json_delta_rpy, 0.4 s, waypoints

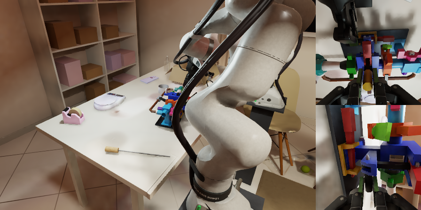R 345 -39 64, 92 22 -32, 31 7 95, 14. L 343 0 185, 31 6 -95, -21 98 0, 17. Camera -104 936 642, 49 -73 -48, -83 -55 -1

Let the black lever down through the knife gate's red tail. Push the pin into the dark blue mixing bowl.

{"right": {"grip": 0.00}, "left": {"position": {"x": 11.2, "y": 2.8, "z": 0.3}, "rotation": {"roll": -1.0, "pitch": 3.7, "yaw": -0.1}, "grip": 0.01}}
